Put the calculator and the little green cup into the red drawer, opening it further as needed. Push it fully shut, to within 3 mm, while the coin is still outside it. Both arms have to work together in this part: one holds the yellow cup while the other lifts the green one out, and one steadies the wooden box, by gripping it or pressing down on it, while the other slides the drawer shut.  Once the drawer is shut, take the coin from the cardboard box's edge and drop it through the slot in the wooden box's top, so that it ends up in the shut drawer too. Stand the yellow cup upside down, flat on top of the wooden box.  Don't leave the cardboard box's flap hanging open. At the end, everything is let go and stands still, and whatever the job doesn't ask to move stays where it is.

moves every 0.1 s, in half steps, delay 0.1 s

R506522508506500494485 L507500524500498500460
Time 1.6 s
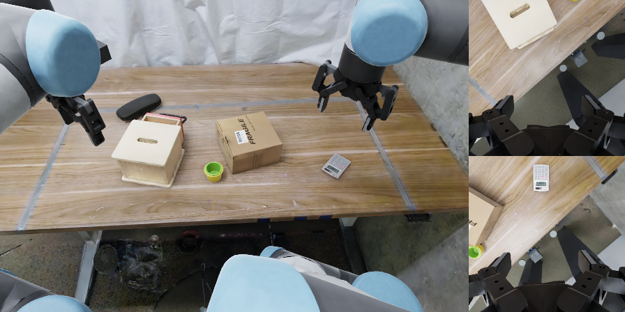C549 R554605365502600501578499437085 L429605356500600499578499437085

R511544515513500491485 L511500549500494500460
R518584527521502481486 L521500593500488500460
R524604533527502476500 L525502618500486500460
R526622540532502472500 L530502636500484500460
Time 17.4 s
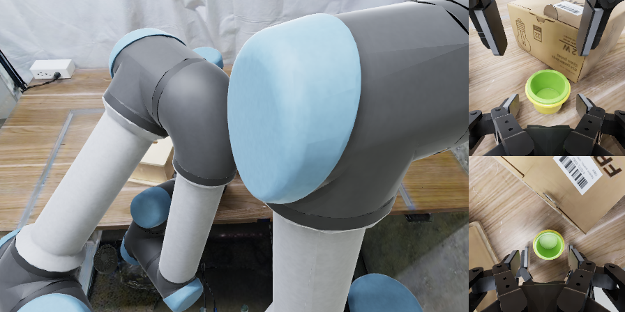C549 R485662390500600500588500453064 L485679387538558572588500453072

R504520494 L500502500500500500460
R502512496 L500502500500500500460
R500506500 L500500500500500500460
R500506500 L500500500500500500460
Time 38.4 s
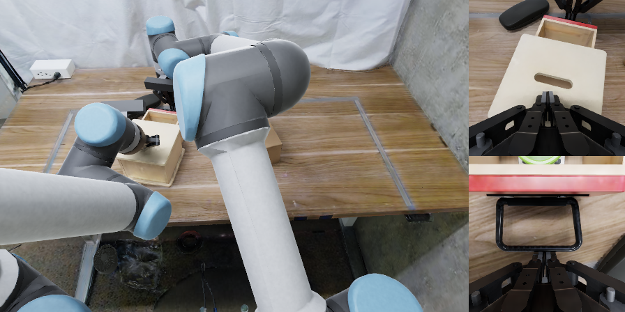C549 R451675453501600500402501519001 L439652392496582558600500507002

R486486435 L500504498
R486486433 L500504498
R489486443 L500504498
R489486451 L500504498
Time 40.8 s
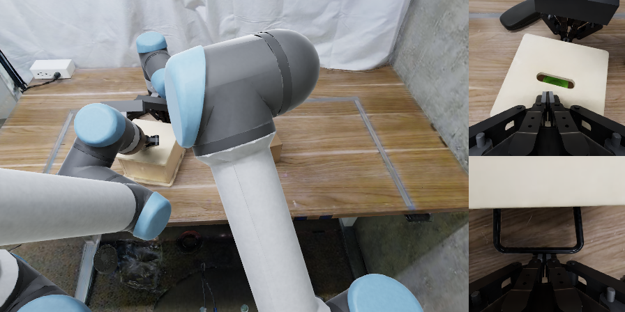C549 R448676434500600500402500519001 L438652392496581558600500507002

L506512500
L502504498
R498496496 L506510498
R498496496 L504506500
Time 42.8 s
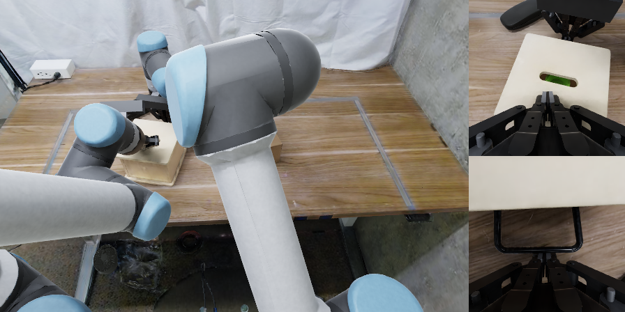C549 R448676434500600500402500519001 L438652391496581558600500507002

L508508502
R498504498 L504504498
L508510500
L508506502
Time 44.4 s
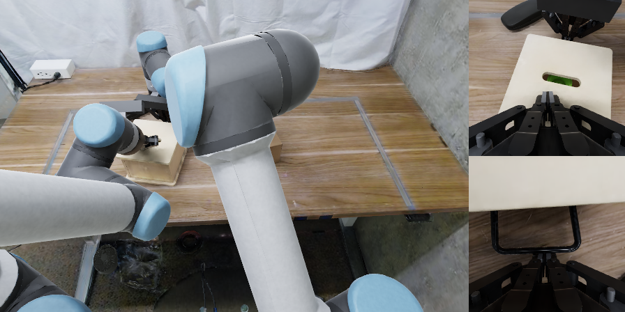C549 R448676434500600500402500519001 L438652391496581558600500507002

R500496502 L510508501
L506504498
R500490500 L508508500
R500494500 L506504500
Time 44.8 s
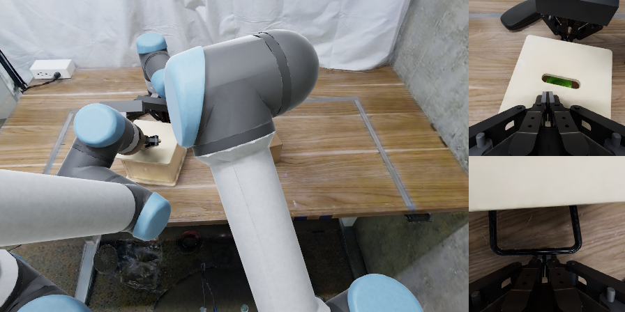C549 R448677434501600499402501519001 L438652391496581558600500507002

R500484502 L508508502
R500490502 L506504500
R500490502 L508506502
R500492502 L506504500
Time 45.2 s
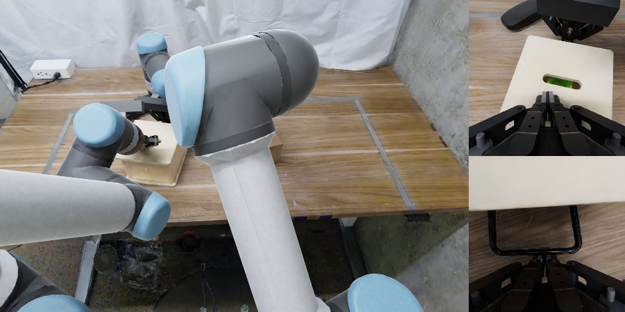C549 R448677434501600500402501519001 L438652392496581558600500507001

R500492502 L510506501
R500492502 L506504498
R500484502 L510508503
R500492502 L504504500
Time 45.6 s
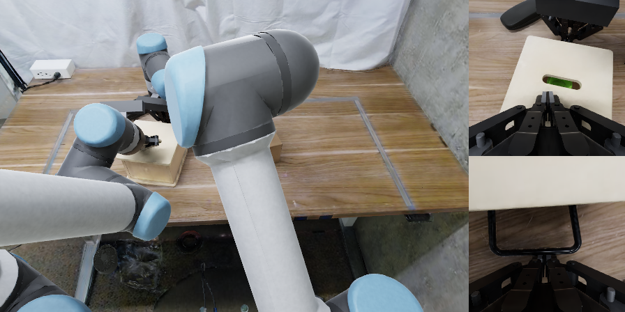C549 R448677434500600500402501519001 L438652391496581558600500507002

R500492504 L508508500
R498492502 L506506498
R500492502 L508506500
R498494500 L506506500
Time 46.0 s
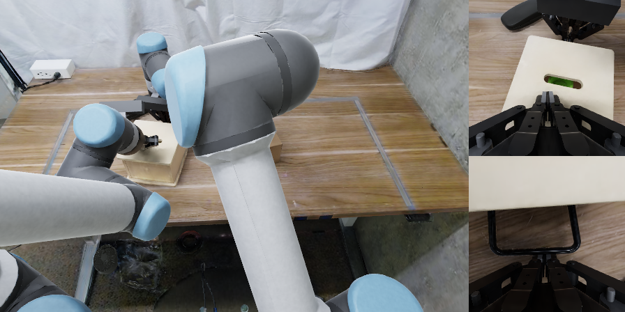C549 R448677434500600500402500519001 L438652392496581558600500507002

R500496502 L506510498
R500496502 L504504498
L508512502
L502502496
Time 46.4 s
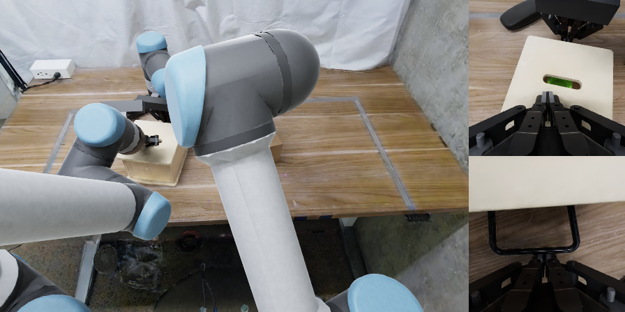C549 R448676434500600500402500519001 L438652392496581558600500507001

R500494498 L506508498
R500494500 L506506498
R500496500 L504502500
L502502498
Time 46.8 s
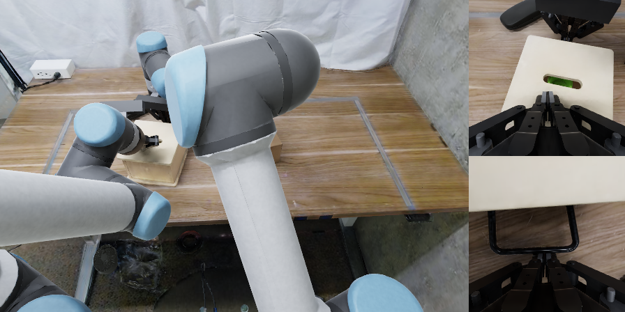C549 R448676434500600500402500519001 L439652391496582558600500507002

L502502498
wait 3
L502494498
L502486498
L502468500
L504454502
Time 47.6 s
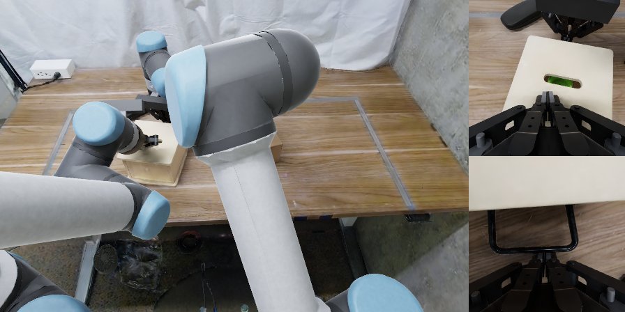C549 R448676434500600500402500519001 L438651391496582557600500507002

L504454502
L504464502
L504480502
L504486502
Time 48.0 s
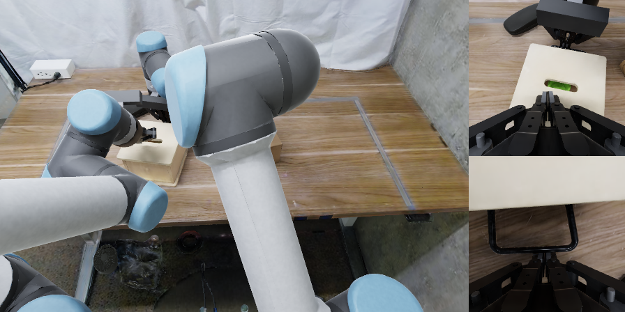C549 R448676434500600500402500519001 L438645391496582557600501507002

L504494502
L504494502
L504494502
L504494502
L502496502
hold
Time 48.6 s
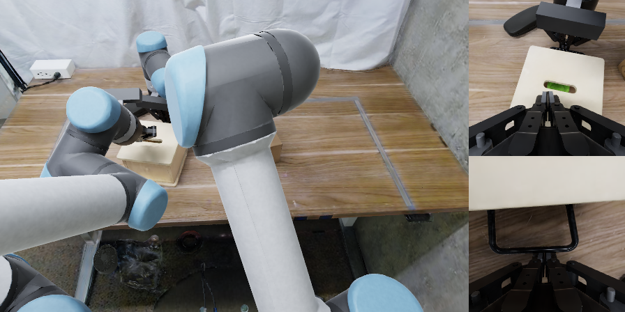C549 R448676434500600500402500519001 L439644391496582557600500507002

hold
hold
R501492510 L483498481502486502540
R503486522 L464498462500472504540
R505450524 L434498430504442508540
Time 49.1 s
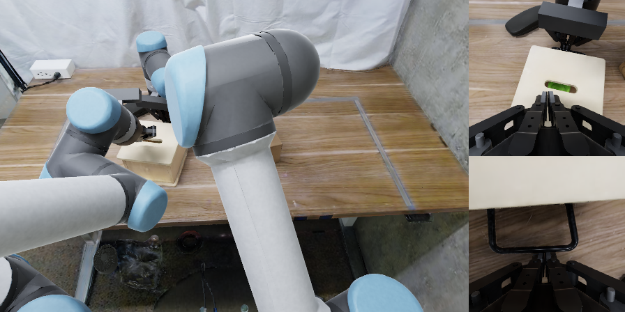C549 R448675435500600500402500519001 L437644390493582557599501511009

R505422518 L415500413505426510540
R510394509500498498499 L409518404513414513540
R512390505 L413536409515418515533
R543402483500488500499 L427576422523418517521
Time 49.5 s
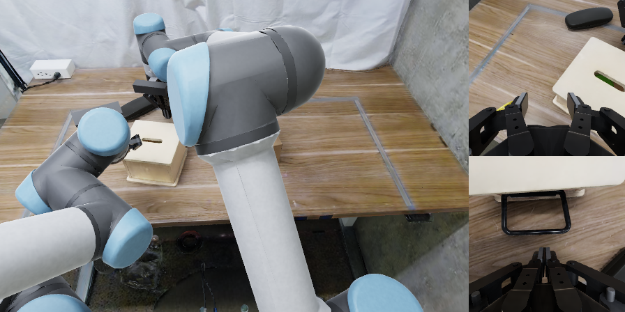C549 R448663437501600499402501518001 L423645375463578551585505553056

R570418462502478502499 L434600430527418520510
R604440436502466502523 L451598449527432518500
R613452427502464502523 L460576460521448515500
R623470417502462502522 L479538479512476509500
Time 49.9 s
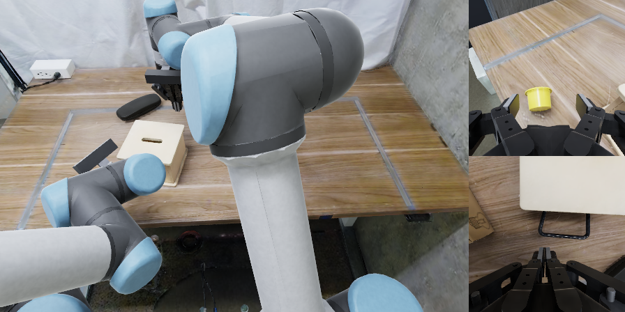C549 R461652429501600499400501504007 L413660364434566538551501586072

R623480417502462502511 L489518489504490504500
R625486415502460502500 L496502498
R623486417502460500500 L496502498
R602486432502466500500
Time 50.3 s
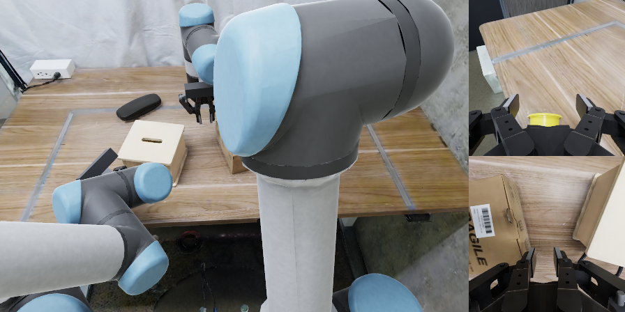C549 R483650413501600499402500480024 L411663362430563535544499590072

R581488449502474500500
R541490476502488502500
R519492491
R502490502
